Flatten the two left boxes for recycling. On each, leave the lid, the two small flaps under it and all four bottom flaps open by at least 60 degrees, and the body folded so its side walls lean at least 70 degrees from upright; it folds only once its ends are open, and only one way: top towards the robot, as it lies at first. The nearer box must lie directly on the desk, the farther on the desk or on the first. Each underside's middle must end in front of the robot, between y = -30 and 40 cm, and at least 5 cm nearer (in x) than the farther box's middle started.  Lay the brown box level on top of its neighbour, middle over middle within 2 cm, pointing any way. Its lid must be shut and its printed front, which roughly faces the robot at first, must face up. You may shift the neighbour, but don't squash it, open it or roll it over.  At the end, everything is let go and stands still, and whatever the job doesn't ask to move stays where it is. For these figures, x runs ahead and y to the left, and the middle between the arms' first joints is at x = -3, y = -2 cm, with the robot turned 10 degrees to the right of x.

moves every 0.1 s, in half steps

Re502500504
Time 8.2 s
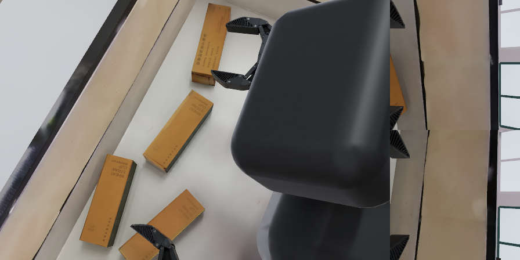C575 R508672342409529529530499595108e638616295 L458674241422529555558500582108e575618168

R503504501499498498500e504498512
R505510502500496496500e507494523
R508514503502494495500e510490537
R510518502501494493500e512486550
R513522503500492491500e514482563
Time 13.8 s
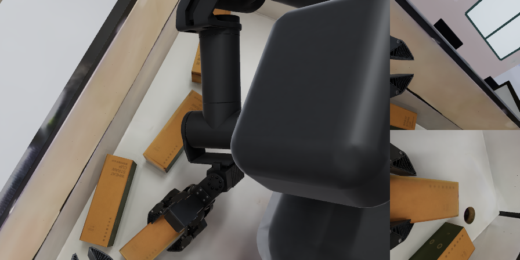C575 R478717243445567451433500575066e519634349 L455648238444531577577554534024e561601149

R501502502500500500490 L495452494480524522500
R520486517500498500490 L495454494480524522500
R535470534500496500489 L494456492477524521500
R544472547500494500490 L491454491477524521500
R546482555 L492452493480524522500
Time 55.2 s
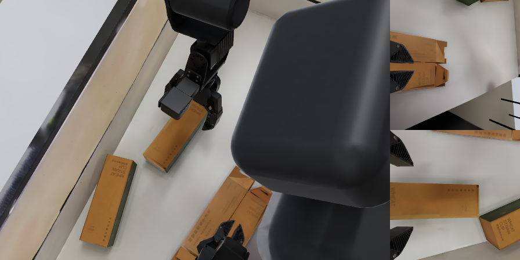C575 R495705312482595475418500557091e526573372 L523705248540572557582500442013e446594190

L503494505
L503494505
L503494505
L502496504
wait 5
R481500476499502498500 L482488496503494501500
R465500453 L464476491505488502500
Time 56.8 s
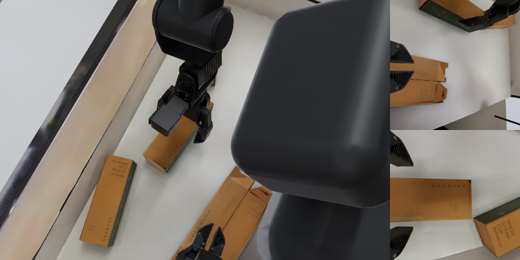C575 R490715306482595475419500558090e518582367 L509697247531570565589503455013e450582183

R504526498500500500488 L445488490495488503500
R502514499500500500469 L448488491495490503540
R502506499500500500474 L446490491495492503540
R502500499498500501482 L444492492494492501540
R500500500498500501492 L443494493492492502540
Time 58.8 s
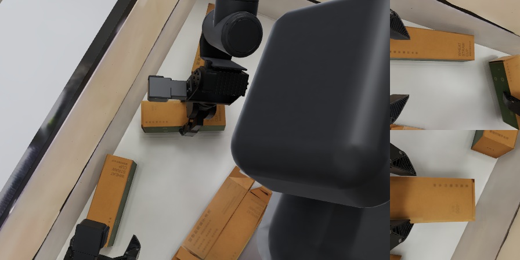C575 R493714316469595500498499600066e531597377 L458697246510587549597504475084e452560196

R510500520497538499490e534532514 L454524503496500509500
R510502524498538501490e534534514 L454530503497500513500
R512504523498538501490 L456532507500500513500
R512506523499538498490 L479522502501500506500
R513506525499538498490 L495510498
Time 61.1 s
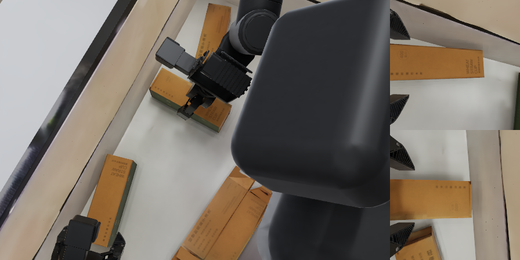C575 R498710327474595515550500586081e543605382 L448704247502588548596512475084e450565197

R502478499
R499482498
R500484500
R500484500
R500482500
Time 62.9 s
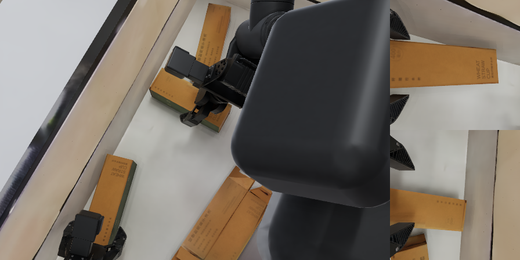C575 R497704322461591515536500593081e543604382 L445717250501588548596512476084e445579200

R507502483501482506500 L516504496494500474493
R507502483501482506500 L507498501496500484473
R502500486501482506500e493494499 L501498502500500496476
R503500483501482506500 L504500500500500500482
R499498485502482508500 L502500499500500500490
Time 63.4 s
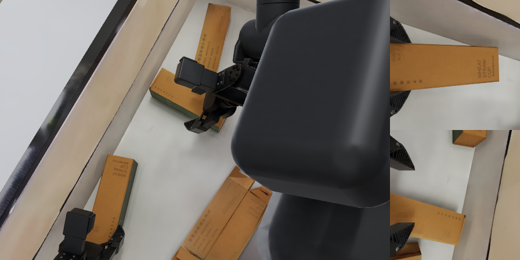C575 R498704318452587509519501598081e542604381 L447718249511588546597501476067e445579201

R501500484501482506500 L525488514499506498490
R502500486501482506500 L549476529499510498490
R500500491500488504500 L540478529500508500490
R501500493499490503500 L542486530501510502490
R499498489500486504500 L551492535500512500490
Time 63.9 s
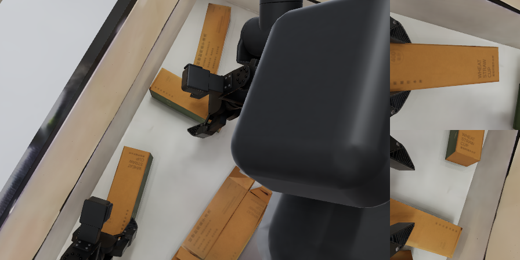C575 R498704314448585502506502600081e543603382 L457715255514589544595500469067e445576205

R498500492500488504500 L548492532501510497490
R500500491500488504500 L547496530500510500490
R499500489500486504500 L557498534500512500490
R499500494500490504500 L552498532499510498490
R497500495500490504510 L549502529499510498490
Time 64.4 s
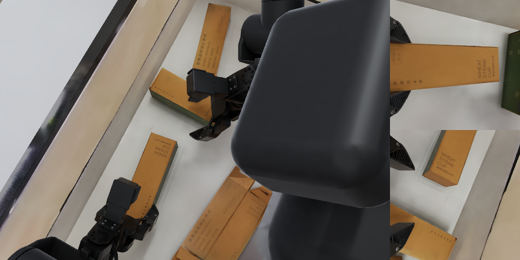C575 R498703311444583496496502600082e543602382 L469714263518589543592500461067e445576213

R500500491500486504510 L557504536500512500490
R499500494500488504508 L551502530500510500490
R499500494500488504500 L550510528499510498490
R497500490500486504500 L555520533499510498490e498534526
R499500494501490502500 L546516528502508499490e496532511
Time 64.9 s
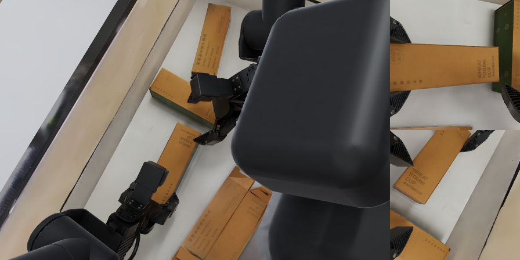C575 R498703309442581489484502599091e543600382 L481717271522589541588500453067e445580221

R498500492500488504500 L522510513
R498500487498482505500 L505510502
R499502489500482504500 L502508499499500498519
R495500491501482506500 L500504500500500500519
R497500486498480505500 L496472493500500500515e501478470
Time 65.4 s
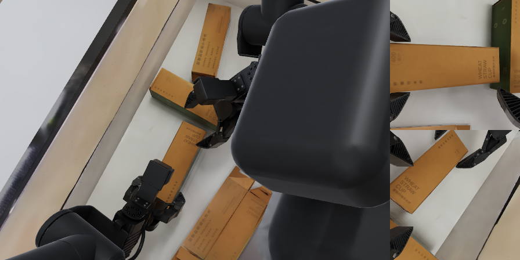C575 R497703305441578479470503595091e543598382 L483718271523588541588500452081e445582220

R498500487500482504500 L493442486500500500506e505448457
R497500495502490504500 L490452494
R498500492499488503500 L489470492506514508500
R498502487497482504500 L493476486512526514500
R495500489500482504500 L489476483513526516500
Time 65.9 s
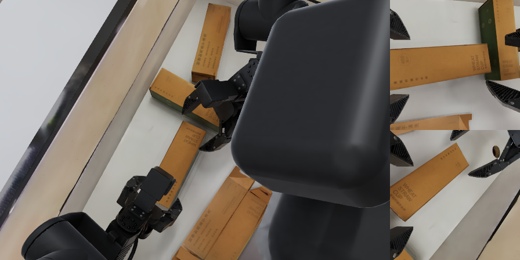C575 R497702302442576471458503591091e542596382 L481709269522587543583507444084e445575215

R495500489500482504500 L490478480513526516500
R495500487498480505500 L487482480515528517500
R496502488500480504500 L487484480515528517500
R496502488500482504500 L486488478513526516500
R493500486498482505500 L486488478514526515500
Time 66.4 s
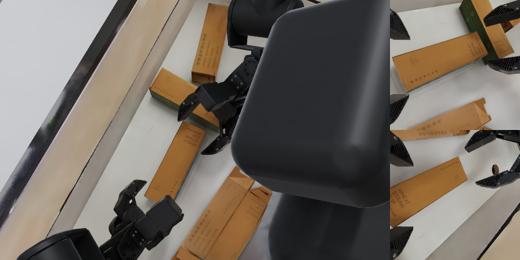C575 R496702298445573460442502582091e540594381 L479704264522584550561529426084e447570211

R495502487497480504500 L486490478514526515500
R493502486498480505500 L484492477514526518500
R491502487500482504500 L485494479514528518500
R493502486499482503500 L484496477513528516500
R492500484497480504500 L484498477513528516460e501500488
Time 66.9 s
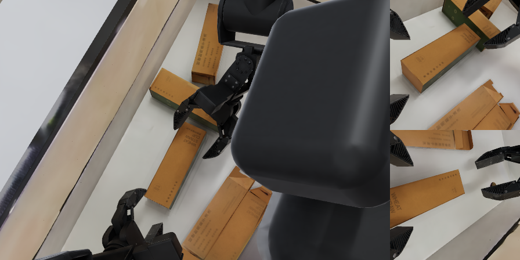C575 R495703294451571449429502571091e537592380 L476702259524580556535546419080e447569209

R490502485498480505500 L485498479515528517460e501500488
R487502484498480505500 L485500479515526517460
R488502481497482504500 L486502478514526518465
R486504482497482504500 L489506479513526516477
R487506480497480504500 L490506480513528516487
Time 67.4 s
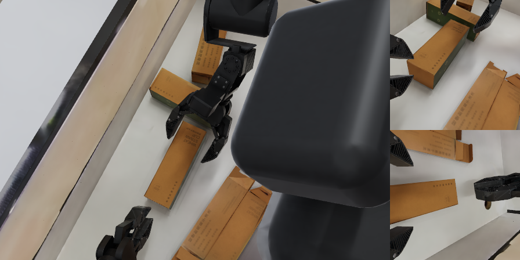C575 R493703290457568441419501559091e533592378 L474702256527575560509560421027e447569208

R485510479496480502500 L488510481513528516495
R484510477498482501500 L490510485512524514500
R487506484498488501500 L494508488507516510500
R495502491 L496510488510518511500
L495512491512524514500
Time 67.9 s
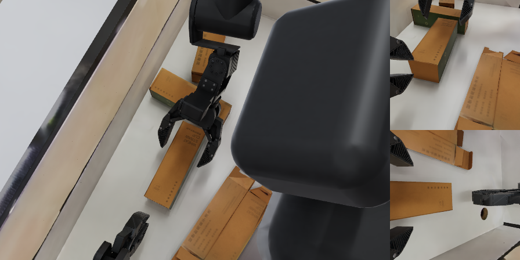C575 R490705286464567435413501549091e528593375 L472704252531572562483569430023e446572209

L495512491507516510500
L499512498505510506500
L502514499506512508500
L503514501507516510500
L502514504506514508500
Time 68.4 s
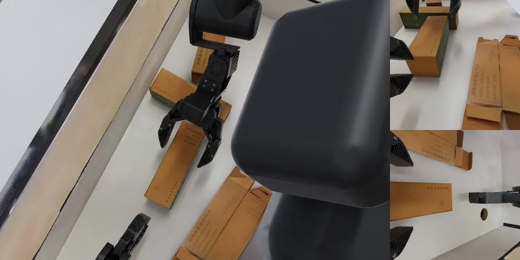C575 R490705286464567435413501549091e528593375 L472707252534570563468571437023e445576210

L501508502504506503500
hold
hold
hold
R495522491501496502500
R491538482501492502500
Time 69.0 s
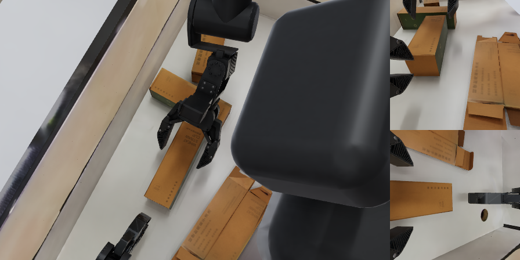C575 R489707285465567434412500547091e527595374 L472708252534570563467572439023e445577210

R492540479502492499500
R495528487
R495522489
R495522491
R495518491
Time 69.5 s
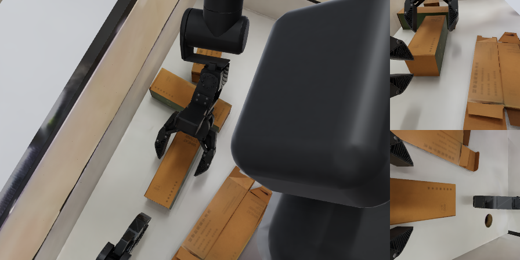C575 R488714281468567433410500544091e523601371 L472708252534570563467572439023e445577210

R496516493
R495512496
R495512496500500500488
R495512494501500502488
R496512493500500500491
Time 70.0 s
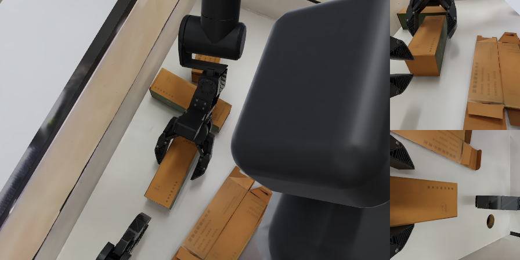C575 R487717280467567433410500544082e521604369 L472708252534570563467572439023e445577210

R498506496500500500471
R500502500500500500474
R500500500500500500480
R501502502500500500490
R501502502500500500490
R501502502500500500490
hold
R499502503
R499502503
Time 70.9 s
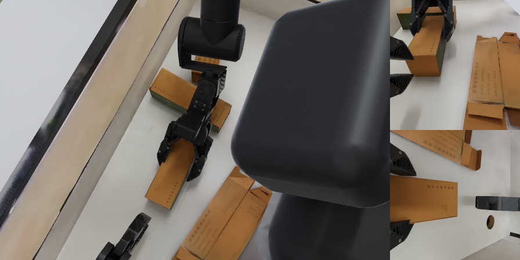C575 R487717279468567433410500543066e521605369 L472708252534570563467572439023e445577211

R499502503
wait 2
L512508519
L523514536501496502500
L533514546
L534514545502496499500
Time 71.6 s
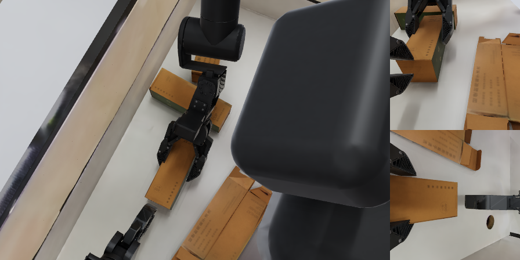C575 R487717279468567433410500543066e521605369 L475710259532570564468571438023e444580212

L522512529
L512510510
L501510502
L498510501
L498508501
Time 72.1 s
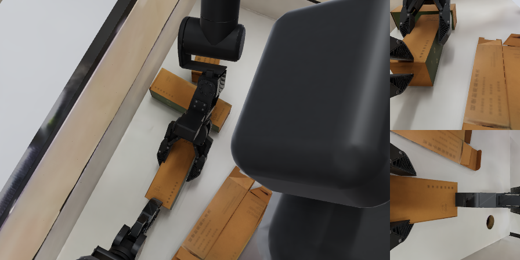C575 R487717279468567433410500543066e521605369 L478713261532569564469572438023e444584213

L498508501
L498510501
L500512500
L498512496
L495512491
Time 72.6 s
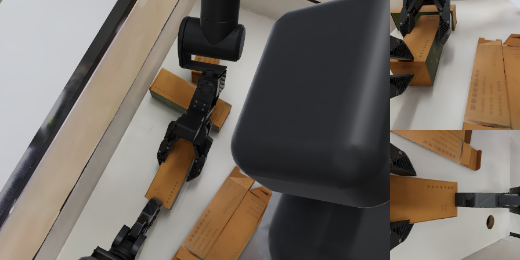C575 R487717279468567433410500543066e521605369 L478713261533568565469573439025e444585213

L494510488
L492510484
L490510480
L488510477
L485512471
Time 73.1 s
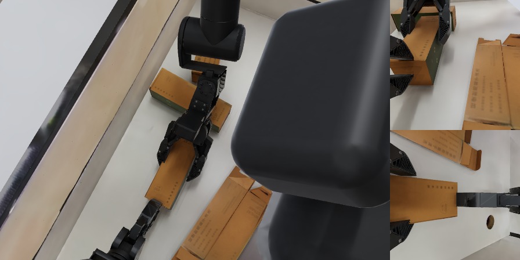C575 R487717279468567433410500543066e521605369 L477713260533568566469574440025e444585212

L481514467495498503500
L481514467
L481516467
L482520469
L482522469
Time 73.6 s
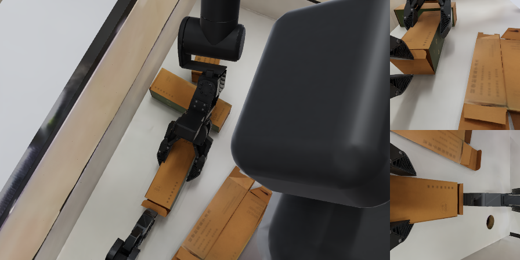C575 R487717279468567433410500543066e521605369 L474714254533568566469574440025e444586210

L483526471
L484528472
L483532471496498502536
L484534468500500500536
L500488500500500500527
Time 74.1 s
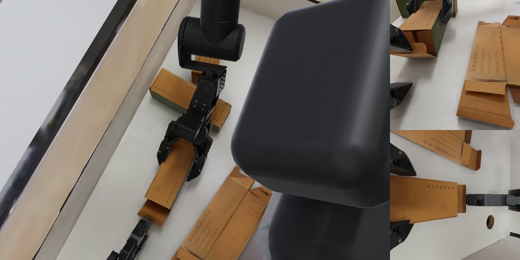C575 R487717279468567433410500543066e521605369 L471719248532568565469573439053e443589208

L514446527496500502510
L522416547
L522410556
L519436564511500495500
L516462571520500490500
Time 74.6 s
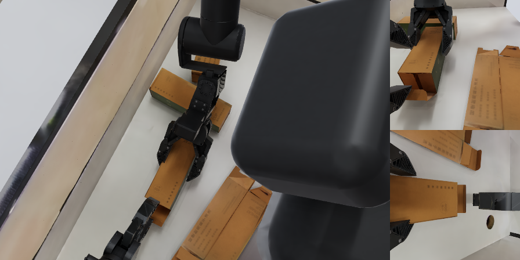C575 R487717279468567433410500543066e521605369 L476704259533567566470574440060e445576210

L511484557519500493500
L507506528514500493500
L500522509512500494500
L497532499511500495500
L500532500511500495500
